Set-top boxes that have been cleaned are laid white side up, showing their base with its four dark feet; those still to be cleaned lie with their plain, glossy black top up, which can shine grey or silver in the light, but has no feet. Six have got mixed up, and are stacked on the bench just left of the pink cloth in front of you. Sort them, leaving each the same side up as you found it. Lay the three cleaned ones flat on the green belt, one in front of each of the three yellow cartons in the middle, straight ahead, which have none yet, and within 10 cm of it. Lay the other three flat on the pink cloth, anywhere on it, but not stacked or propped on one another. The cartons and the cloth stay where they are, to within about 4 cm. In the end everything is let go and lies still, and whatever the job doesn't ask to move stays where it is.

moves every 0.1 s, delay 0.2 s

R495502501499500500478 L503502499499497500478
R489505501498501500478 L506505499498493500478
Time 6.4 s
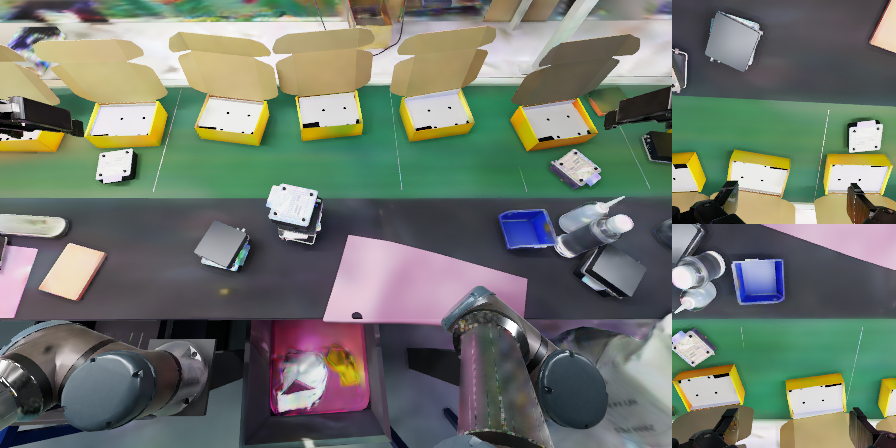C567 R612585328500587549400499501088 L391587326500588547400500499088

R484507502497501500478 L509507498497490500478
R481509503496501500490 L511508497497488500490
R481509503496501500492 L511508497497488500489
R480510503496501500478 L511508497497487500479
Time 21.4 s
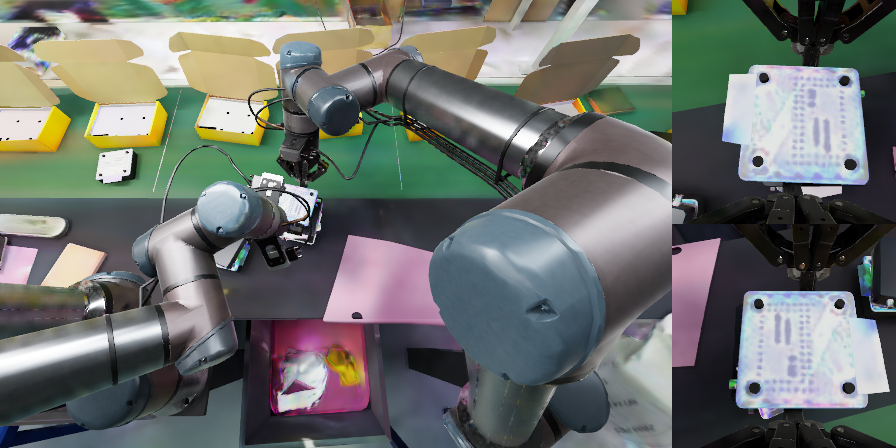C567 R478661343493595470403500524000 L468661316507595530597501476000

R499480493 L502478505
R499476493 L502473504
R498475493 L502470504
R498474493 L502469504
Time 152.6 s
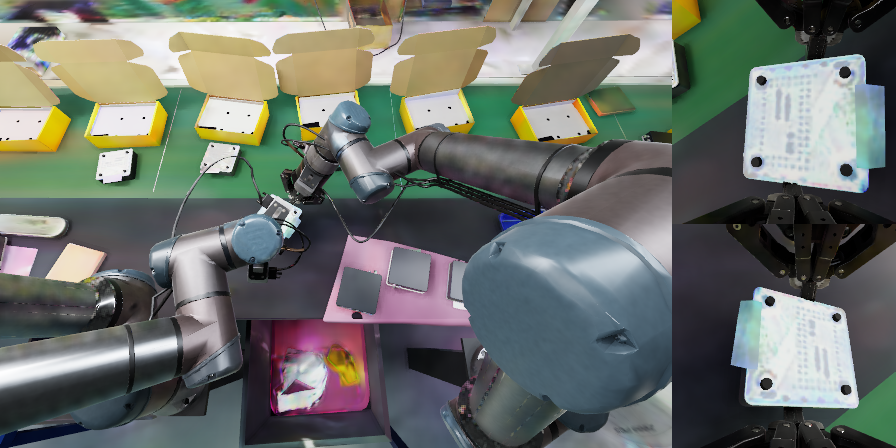C567 R469673338451586486419461545000 L452672314476590535580539455000

R517499504499503501500 L521498513501504499500
R517499504499503501500 L521498514501504499500
R518499504499504501500 L522499514501504499500
R519499505500504501500 L523499515501504499500
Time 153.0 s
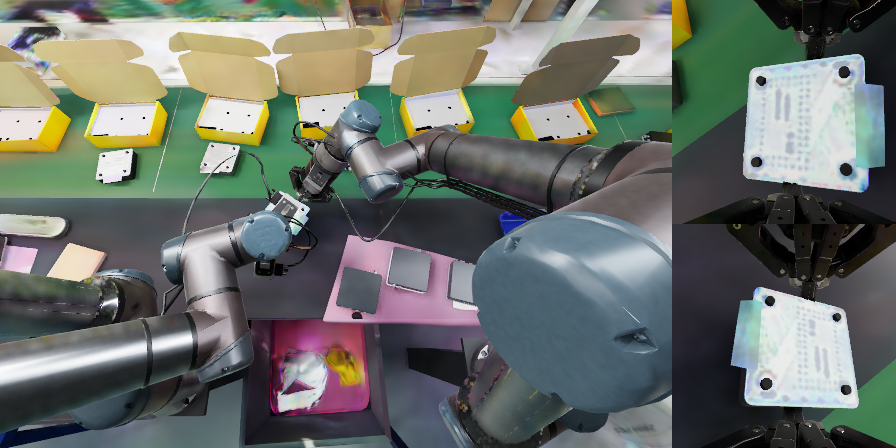C567 R474673340450586487421461547000 L456672317477590537579539452000

R520498505500504501500 L524499515501504499500
R520498505500504501500 L524499515501504499500
R521498506500504500500 L524499515502505499500
R521499506500504500500 L525499516502505499500
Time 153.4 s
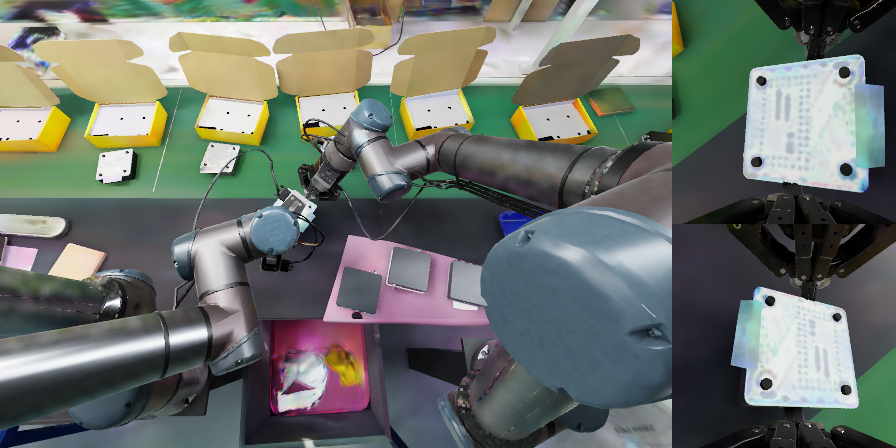C567 R479673342450586489423461550000 L461672320479590537577539450000

R516499504500503500500 L521499513502504499500
R517499504500503501500 L521499513501504499500
R517499504500504501500 L521499513501504499500
R518499504500504501500 L523499514501504499500
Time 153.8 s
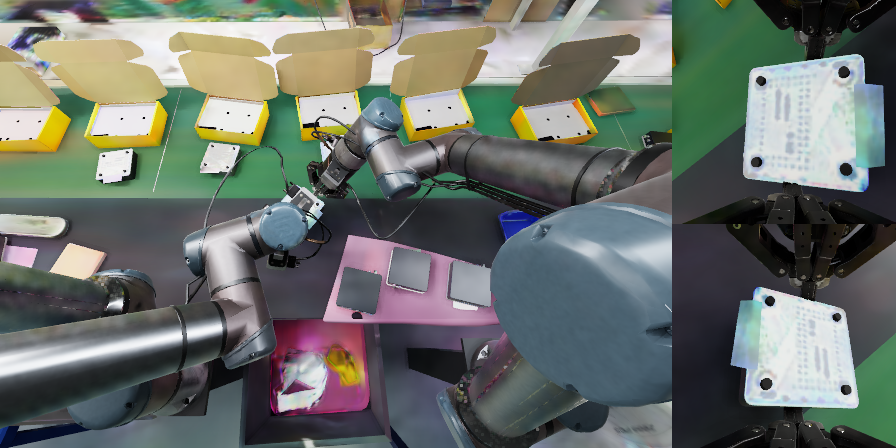C567 R484673345450586491424461552000 L465673323480590539575539447000

R519499505499504501500 L524499515501504499500
R520499506499504501500 L524499515501504499500
R520499506499504501500 L525499515501505499500
R520499506500504501500 L525499515501505499500
